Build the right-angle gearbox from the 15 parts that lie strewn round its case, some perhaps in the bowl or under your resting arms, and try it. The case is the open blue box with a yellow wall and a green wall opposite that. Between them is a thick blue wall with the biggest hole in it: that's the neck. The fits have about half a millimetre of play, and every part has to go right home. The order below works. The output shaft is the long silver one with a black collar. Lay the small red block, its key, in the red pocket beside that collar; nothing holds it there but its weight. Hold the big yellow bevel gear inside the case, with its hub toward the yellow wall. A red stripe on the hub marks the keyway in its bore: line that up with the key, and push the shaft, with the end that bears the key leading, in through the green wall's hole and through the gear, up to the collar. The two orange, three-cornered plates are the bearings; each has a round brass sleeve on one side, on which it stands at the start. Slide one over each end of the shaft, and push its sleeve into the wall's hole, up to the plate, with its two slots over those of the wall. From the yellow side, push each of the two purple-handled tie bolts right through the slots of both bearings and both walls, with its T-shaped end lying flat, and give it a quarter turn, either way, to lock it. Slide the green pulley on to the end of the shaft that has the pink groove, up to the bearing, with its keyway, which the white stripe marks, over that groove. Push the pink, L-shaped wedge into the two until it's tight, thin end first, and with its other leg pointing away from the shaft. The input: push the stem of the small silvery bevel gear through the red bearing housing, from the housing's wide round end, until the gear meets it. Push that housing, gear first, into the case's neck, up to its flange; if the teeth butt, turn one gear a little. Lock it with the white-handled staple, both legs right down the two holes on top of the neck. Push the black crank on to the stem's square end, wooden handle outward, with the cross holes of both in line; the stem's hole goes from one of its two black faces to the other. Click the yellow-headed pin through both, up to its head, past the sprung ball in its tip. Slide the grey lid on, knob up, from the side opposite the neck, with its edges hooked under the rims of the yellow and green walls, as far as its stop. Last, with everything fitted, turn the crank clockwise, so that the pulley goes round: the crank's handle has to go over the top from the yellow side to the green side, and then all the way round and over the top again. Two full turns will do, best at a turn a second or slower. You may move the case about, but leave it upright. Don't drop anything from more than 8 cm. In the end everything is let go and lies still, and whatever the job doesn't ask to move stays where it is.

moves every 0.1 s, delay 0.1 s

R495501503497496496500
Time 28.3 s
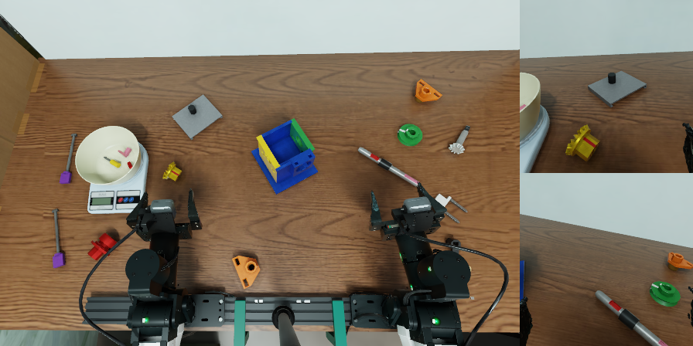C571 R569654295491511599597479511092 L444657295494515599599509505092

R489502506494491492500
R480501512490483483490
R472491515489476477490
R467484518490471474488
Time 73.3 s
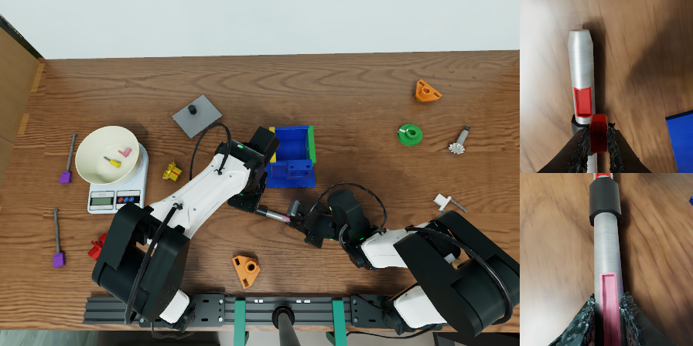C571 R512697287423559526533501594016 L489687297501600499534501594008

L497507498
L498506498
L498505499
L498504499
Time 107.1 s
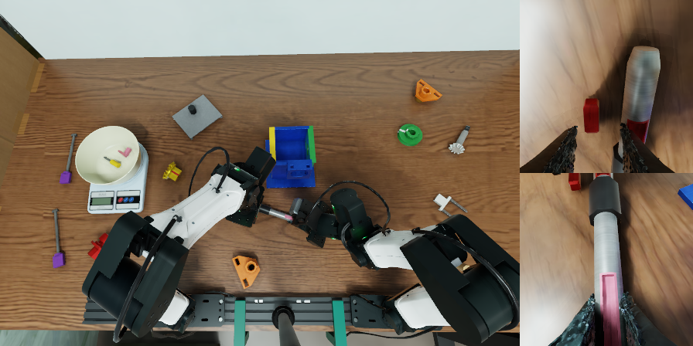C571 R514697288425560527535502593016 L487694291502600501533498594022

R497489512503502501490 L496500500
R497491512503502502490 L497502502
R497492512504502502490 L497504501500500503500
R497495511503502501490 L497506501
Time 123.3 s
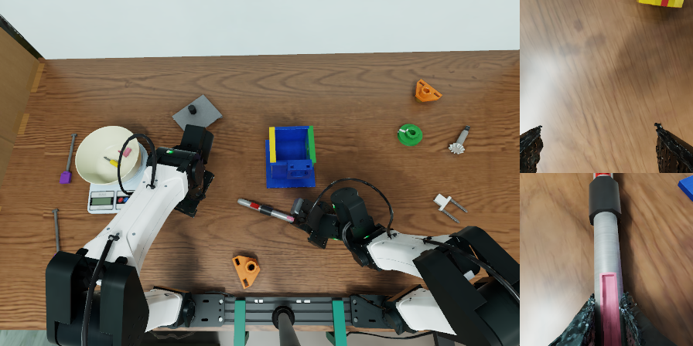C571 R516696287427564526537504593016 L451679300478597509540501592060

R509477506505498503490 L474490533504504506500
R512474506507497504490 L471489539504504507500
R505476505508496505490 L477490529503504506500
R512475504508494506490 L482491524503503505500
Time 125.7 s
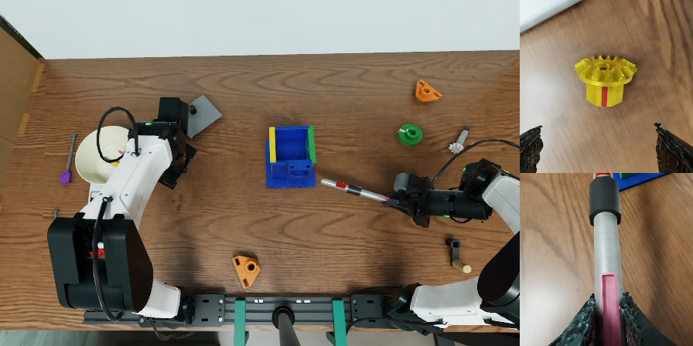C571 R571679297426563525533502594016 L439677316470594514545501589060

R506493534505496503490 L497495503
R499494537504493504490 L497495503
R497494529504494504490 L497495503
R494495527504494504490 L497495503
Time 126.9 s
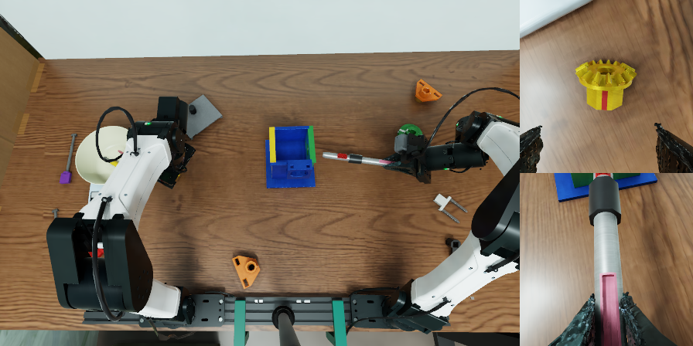C571 R574679319424563515519499598016 L438677316469594514545501589060

R488495507502500505490 L500497502
R487495506502500505490 L500497502
R487495506502501505490 L500497501
R487495506502501505490 L500498500
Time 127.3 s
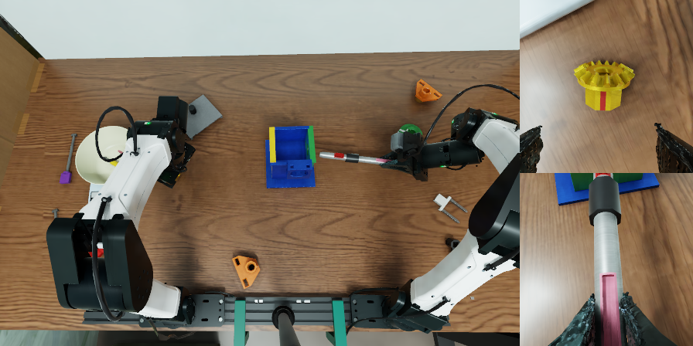C571 R572679320423563514517499599016 L438676317469594515545501589060

R489495505502502505490
R490494503501502505490
R491494501501502506490
R491494501502501506490
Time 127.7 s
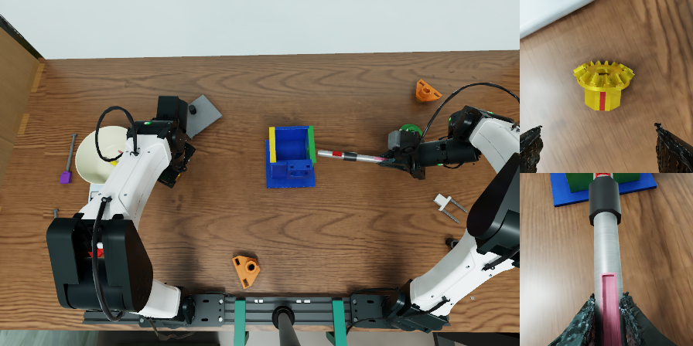C571 R571679321424563514518499598016 L438676317469594515545501589060

R491494501502501505490
R491494501502501505490
R491494500502501506490
R491494500502501506490
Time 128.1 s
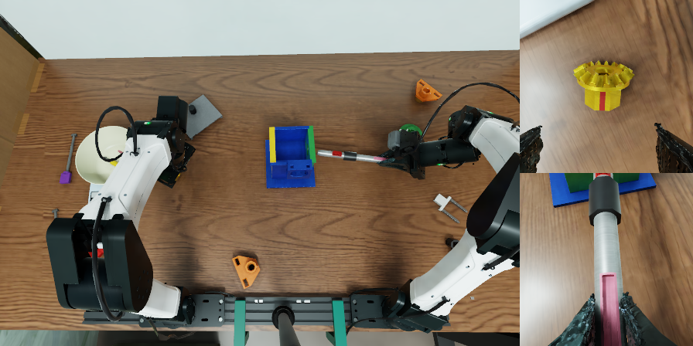C571 R571679321424563514518499598016 L438676317469594515545501589060

R492494500502501506490
R491494500502500506490
R491494500502501505490
R492494501503501505490
R491494500502500506490
R491494500502500506490
R492494501503500505490
R492494501502501505490
R492494501502501505490
R492494501502500505490
R492494500502500505490
R492494501503500505490
R492494501503500505490
R492494501502501505490
R492494501502501505490
R492494501502500505490
R492494500502500505490
R492494501503500505490 L499505500
R492494501503500505490 L499511500
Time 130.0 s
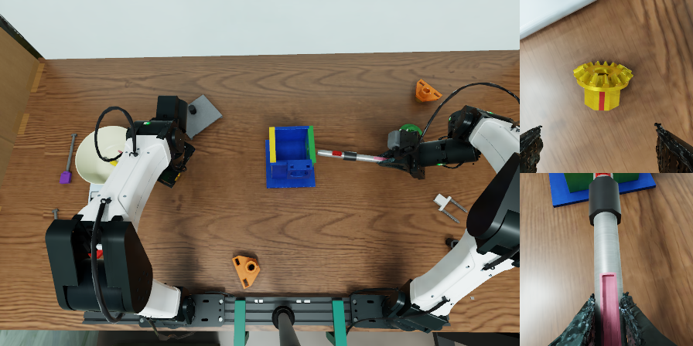C571 R571679321424563514518499598016 L438676317469594516545500589060

R492494501503500505490 L497522499499501499510
R492494501502501505490 L497534496497502499510
R492494501502501505490 L496539494496503499511
R492494500502500505490 L498540492494503499507
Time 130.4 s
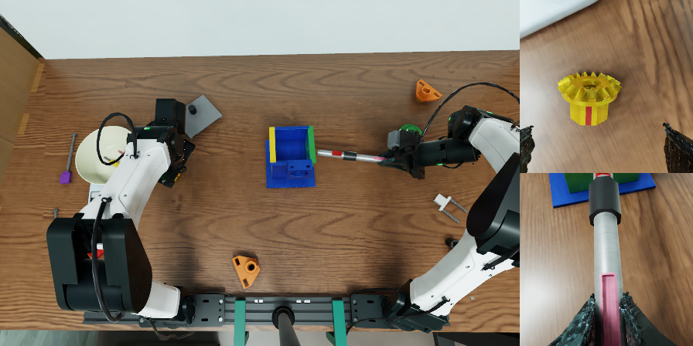C571 R571679321424563514518499598016 L436680320469593522546494589073

R492494500502500505490 L500537490493503498500
R493494500502500505490 L500532491493502498500
R493494500502501505490 L500528493494501498500
R493495501502501505490 L501527493494501498500
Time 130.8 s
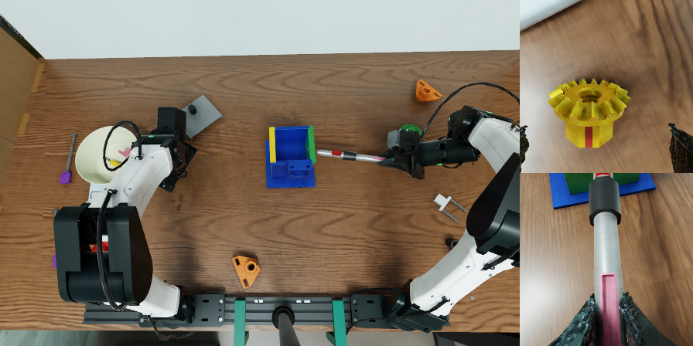C571 R571679322423563515518499598016 L435687320469592522547495588076

R493495500502501505490 L501525492494501498500
R493495500502500504490 L501524492494501498500
R494495500502500504490 L501524492494501498500
R494494500502500504490 L501525492494501498500
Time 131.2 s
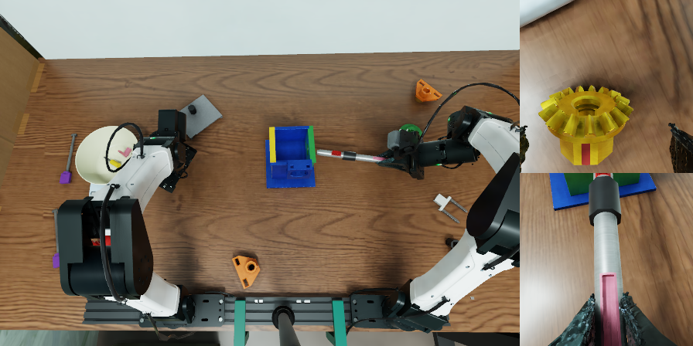C571 R571679321423562515518499598016 L434689321469592522547495588076

R494495500502500504490 L501523491494501497500
R494495501502501504490 L502520491494501497500
R494495501502501504490 L503518491494501497500
R494494500502500504490 L504517491494501498500
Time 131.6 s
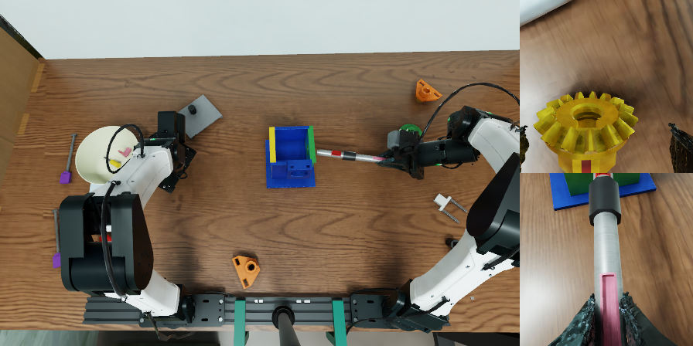C571 R571679321423562514518499598016 L433691321469593522547495588076

R494494500502500504490 L504517491494500498500
R494495501502500504490 L504516491495500498500
R494495501502501504490 L504516491495500498500
R494495501502501504490 L504516491495500498500
R494495501502500504490 L504515492495500498500
R494494500502500504490 L504515492495500498500
R494495501502500504490 L504513493496500498500
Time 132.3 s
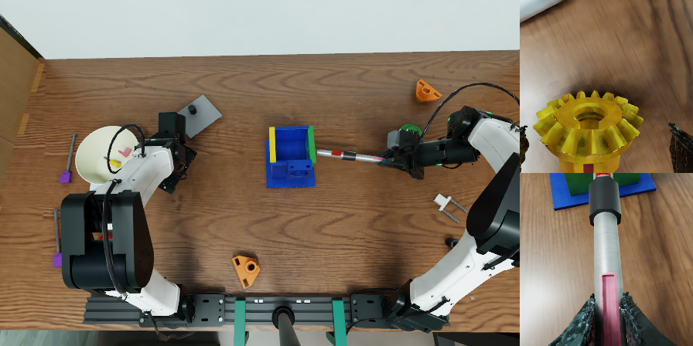C571 R571679321423562514518499598016 L433693321469593521548496588076

R494495501502501504490 L504511494496500498500
R494495501502501504490 L504510494496500498500
R494494500502500504490 L504510494497500498500
R494494500502500504490 L504509495497500498500
R494495501502500504490 L504509494497500498500
R494495501502501504490 L504509495497500498500
R494495501502501504490 L504509495497500498500
R494495500502500504490 L504509495497500498500
R494495500502500504490 L504509495497500498500
R494495501502500504490 L504509495497500498500
R494495501502501504490 L503508495497500498500
R494495501502501504490 L503506496
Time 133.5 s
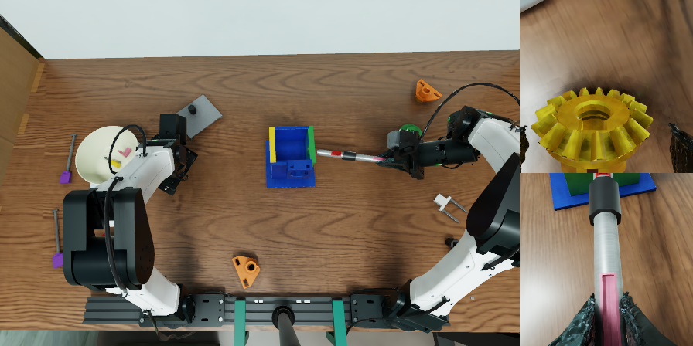C571 R571679321423562514518499598016 L434694320470594519548498588076

R494495500502500504490 L502503498
R494494500502500504490 L501502498
R494494500502500504490 L501502498
R494495501502501504490 L501502498
R494495501502501504490 L501502498499500500460
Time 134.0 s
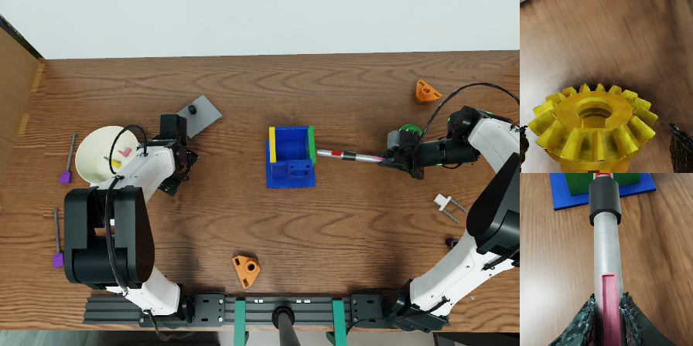C571 R571679321423562514518499598016 L434695319471594518548498588076

R494495500502500504490 L501501498499500500460
R494494500502500504490 L501501498500500500460
R494494501502500504490 L500500499500500500463
R494495501502501504490 L500500499500500500467
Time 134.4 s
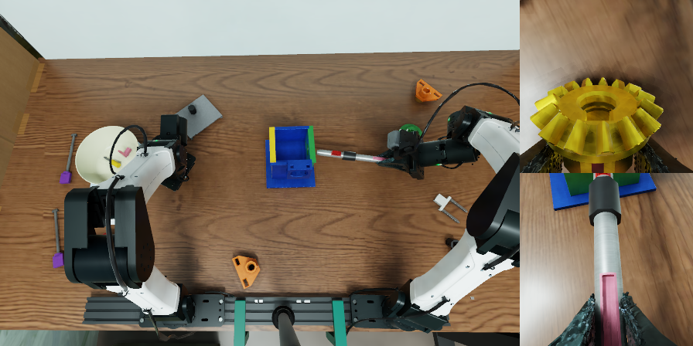C571 R571679321423562514518499598016 L434695319471594518548498588034

R494495501502501504490 L500500499500500500467
R494495501502500504490 L501500499500500500467
R494495500502500504490
R494495501502500504490
R494495501502501504490
R494495501502501504490
R494495500502500504490
R494494500502500504490
R494494500502500504490
R494495501502501504490
R494495501502501504490
R494495501502500504490
R494494500502500504490
R494495501502500504490
R494495501502501504490
R494495501502501504490
R494495500502500504490
R494494500502500504490
R494495501502500504490
R494495501502501504490
R494495501502501504490
R494494500502500504490
R494494500502500504490
R494495501502500504490
R494495501502501504490
R494495501502501504490
R494495500502500504490
R494494500502500504490 L500493500
R494495501502500504490 L500486500
R494495501502501504490 L504469502500504500490
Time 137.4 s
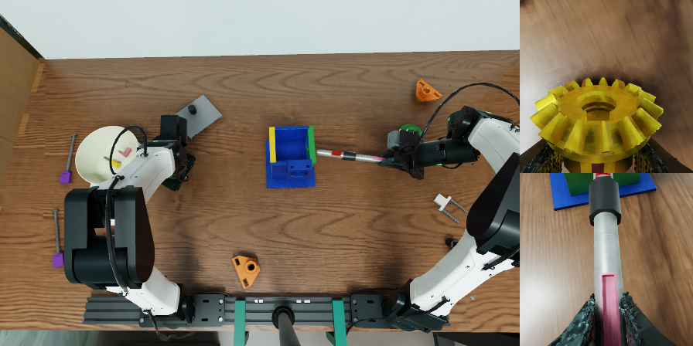C571 R571679321423562515518499598016 L434695318471594516547500588034

R494495501502501504490 L508452508502508501490
R494494500502500504490 L521442521505521502490
R494494500502500504490 L533437532508533503490
R494495501502500504490 L541444530506541503490
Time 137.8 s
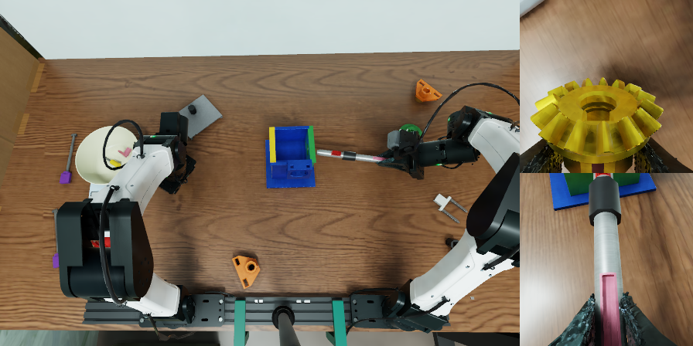C571 R571679321423562515518499598016 L439685315472595514560506580034

R494495501502501504490 L543452526503545504490
R494495501502501504490 L543456524503546504490
R494495500502500504490 L545457524503547504490
R494495500502500504490 L546457523503548504490
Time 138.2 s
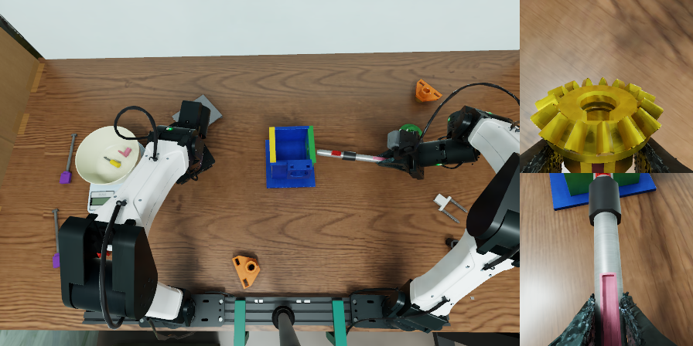C571 R571679321423562515518499598016 L452677317477595521588511546034

R494495501502500504490 L547457523503548503490
R494495501502501504490 L547458521502548503490
R494495501502501504490 L548459521502549503490
R494495500502500504490 L549462520502549503490
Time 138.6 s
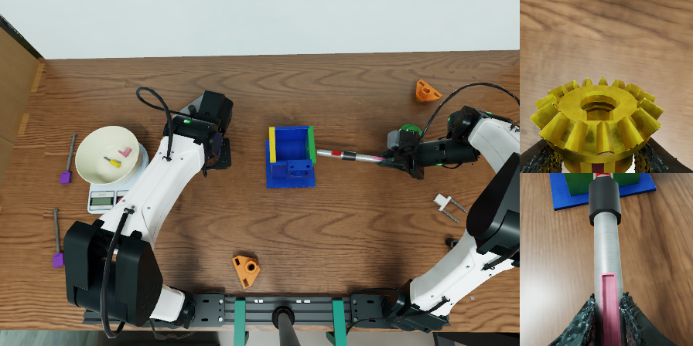C571 R571679321423562515518499598016 L466668320486595526599515500034

R494494500502500504490 L550467519501549503490
R494495500502500504490 L550472518499549503490
R494495501502501504490 L551473517499549503490
R494495501502501504490 L552473517500549503490
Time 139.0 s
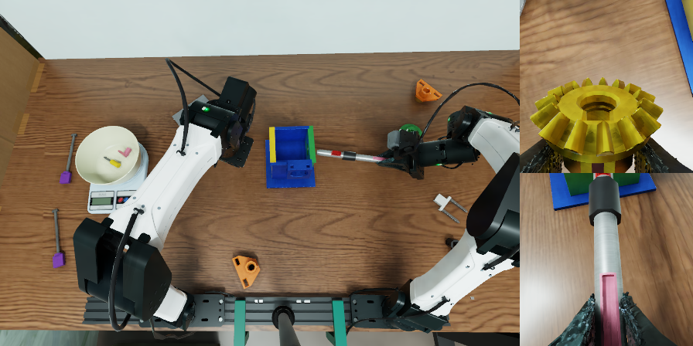C571 R571679321423562515518499598016 L479662323494597525587517454034

R494495500502500504490 L553473516500549502490
R494494500502500504490 L553475516500550502490
R494494500502500504490 L553477515500550501490
R494495501502501504490 L553480514500550501490
